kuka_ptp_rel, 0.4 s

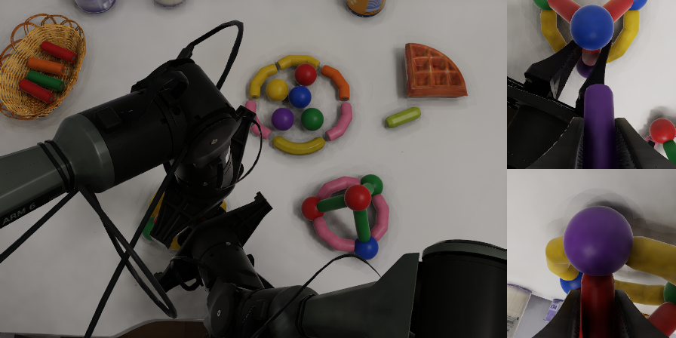R joints 77 124 -58 -94 38 -61, 220 83 49, 68 30 -67, -59 77 -25, 17. L joints -52 98 -71 3 67 -111, 210 62 164, 1 0 -100, 85 -52 1, 16. Camera -2 4 805, 36 1 -93, 2 -100 -1

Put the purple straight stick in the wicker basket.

R: GRIP(4.6)
L: PTP_REL {A1 3.01, A2 -0.27, A3 -0.65, A4 0.50, A5 1.03, A6 3.32}
L: GRIP(0.8)
